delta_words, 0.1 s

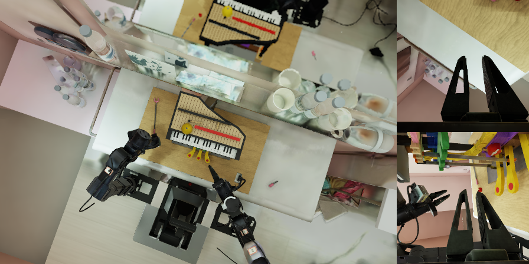R 59 1083 -96, -48 22 85, 23 97 -12, 8. L -258 1091 46, -3 91 41, 12 41 -90, 16. Camera 1296, 0 100 6, 100 0 0

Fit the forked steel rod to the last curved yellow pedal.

R right 0 tipaway 0 close 1 L left 7 up 1 away 12 ccw 9 tipright 3 open 1
